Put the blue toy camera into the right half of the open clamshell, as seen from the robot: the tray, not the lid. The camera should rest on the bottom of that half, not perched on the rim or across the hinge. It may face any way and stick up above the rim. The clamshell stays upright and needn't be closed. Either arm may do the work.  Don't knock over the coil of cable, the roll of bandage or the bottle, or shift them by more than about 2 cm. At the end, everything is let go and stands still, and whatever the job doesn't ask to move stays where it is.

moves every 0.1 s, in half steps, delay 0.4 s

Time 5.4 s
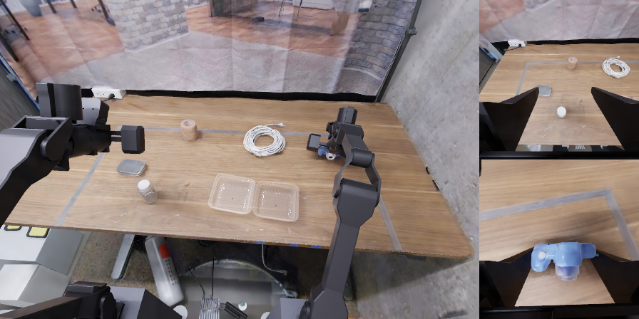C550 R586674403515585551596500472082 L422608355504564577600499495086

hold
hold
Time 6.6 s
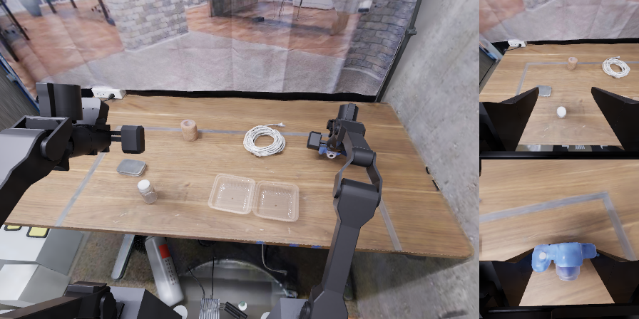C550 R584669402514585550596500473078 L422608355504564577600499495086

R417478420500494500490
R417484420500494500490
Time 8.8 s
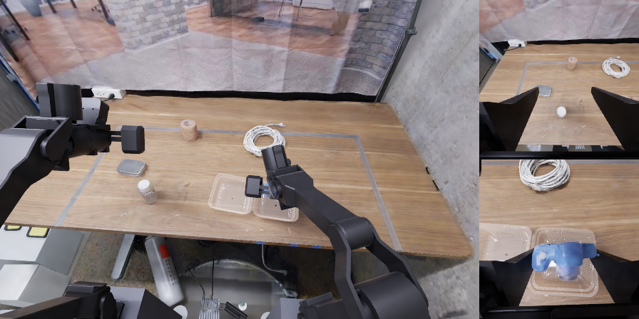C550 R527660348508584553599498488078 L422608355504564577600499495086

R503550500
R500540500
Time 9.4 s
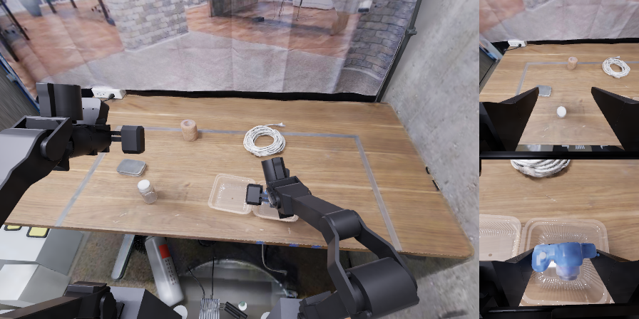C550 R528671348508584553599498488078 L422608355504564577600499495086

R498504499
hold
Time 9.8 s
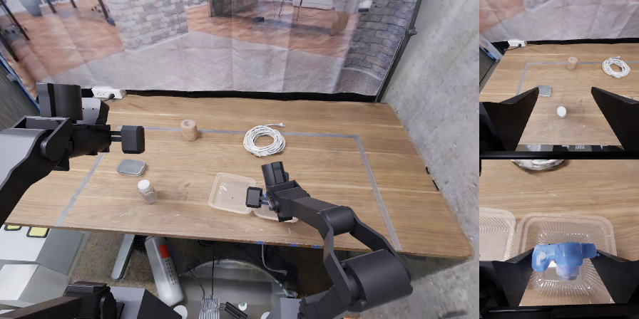C550 R528674348508584554599499488078 L422608355504564577600499495086

R501502498500498500509
R501500498500498500509
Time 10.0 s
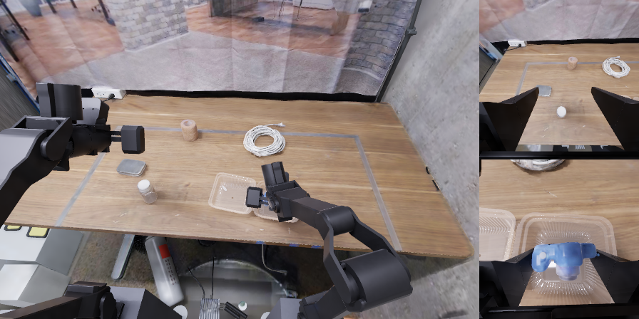C550 R528674348508584554599499488078 L422608355504564577600499495086

hold
R500494500
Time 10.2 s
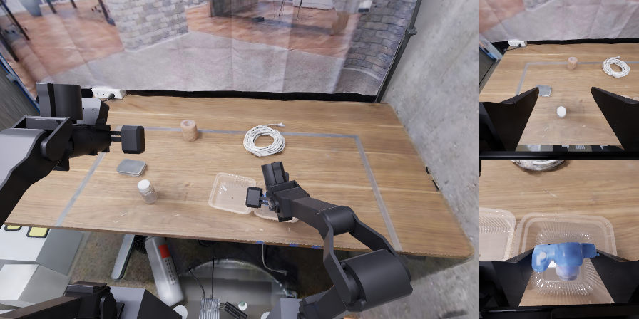C550 R528674348508584554599499488078 L422608355504564577600499495086

R499486502
R500464500
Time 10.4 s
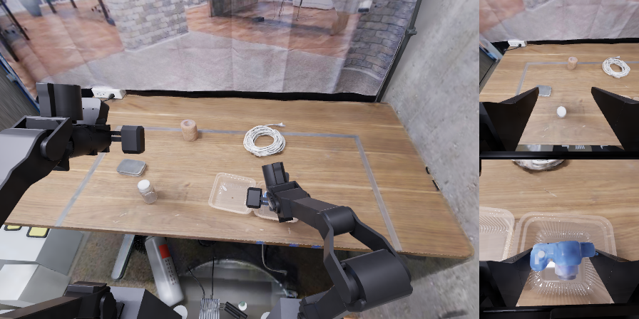C550 R529674348508584554599498488085 L422608355504564577600499495086

R500444500
R500430497
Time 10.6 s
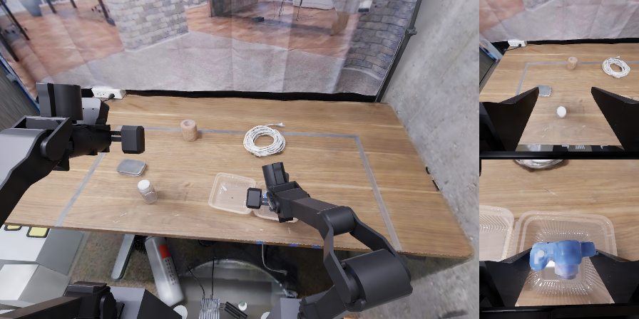C550 R528674347508584554599498488086 L422608355504564577600499495086

R501424496
R499424492
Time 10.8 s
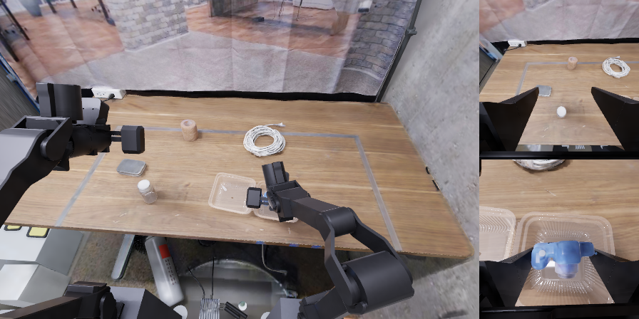C550 R528673347507584554599498489086 L422608355504564577600499495086

R499426489
R499444492
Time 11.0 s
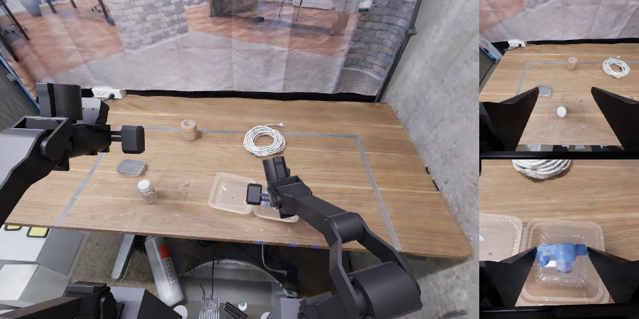C550 R528667347507584554599498489086 L422608355504564577600499495086

R501462493
R500482497
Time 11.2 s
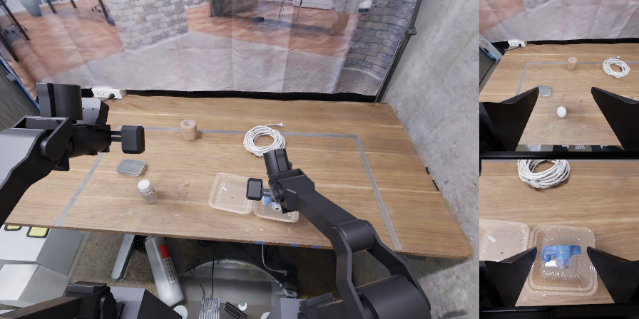C550 R528659347507584554599498489086 L422608355504564577600499495086

R501494498
R502498501
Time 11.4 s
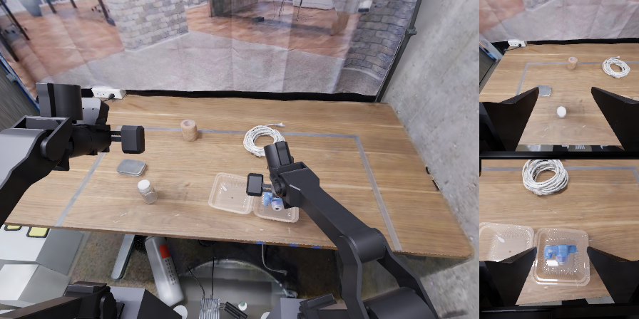C550 R528653346507584554599498489086 L422608355504564577600499495086

hold
hold
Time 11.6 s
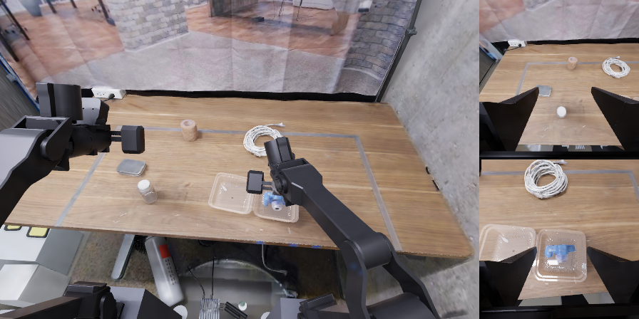C550 R528650345507584554599498489086 L422608355504564577600499495086

hold
hold
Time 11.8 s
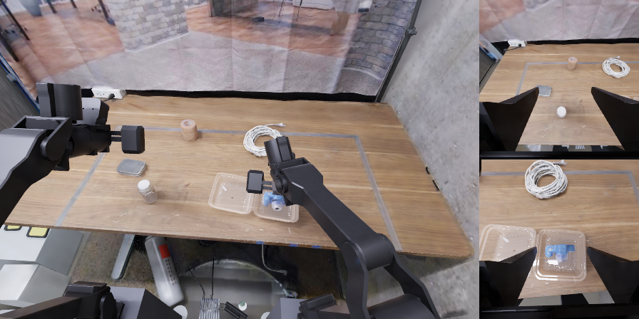C550 R528649345507584554599498489086 L422608355504564577600499495086

hold
hold
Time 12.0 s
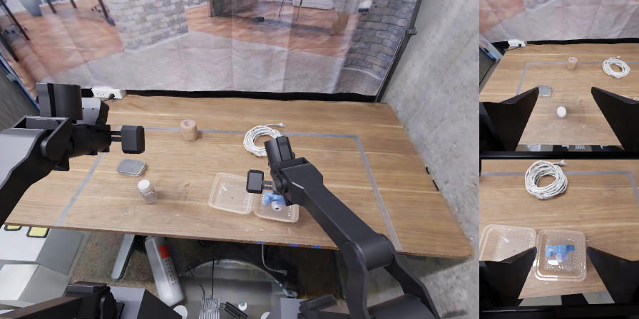C550 R528649345507584554599498489086 L422608355504564577600499495086

hold
hold
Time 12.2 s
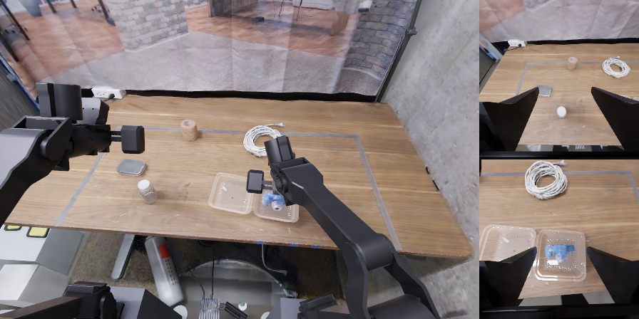C550 R528649345507584554599498489086 L422608355504564577600499495086

hold
hold
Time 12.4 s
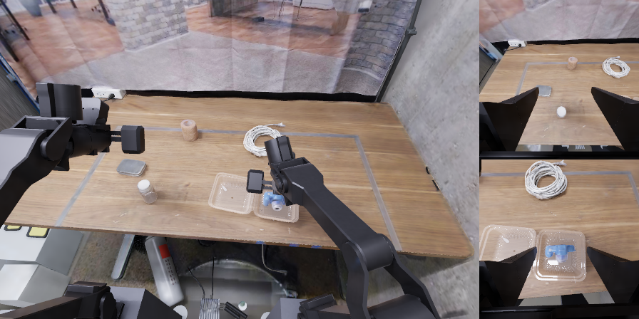C550 R528649345507584554599498489086 L422608355504564577600499495086

hold
hold
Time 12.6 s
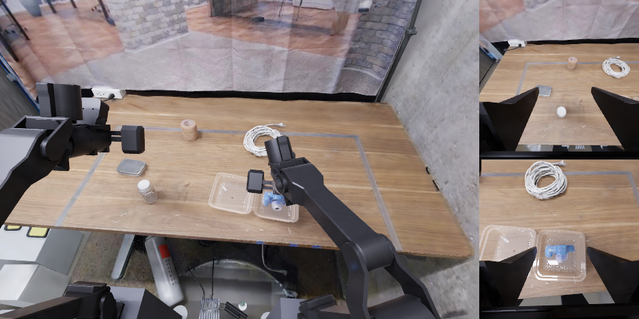C550 R528649345507584554599498489086 L422608355504564577600499495086

hold
hold
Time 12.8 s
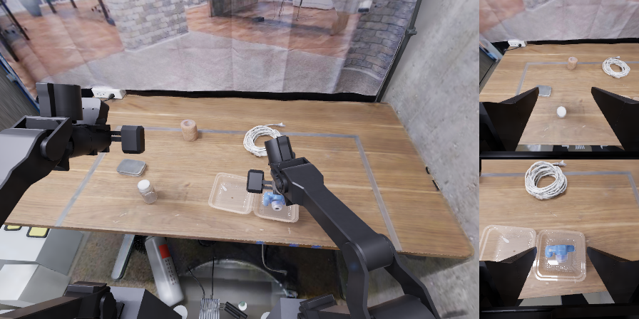C550 R528649345507584554599499489086 L422608355504564577600499495086

done
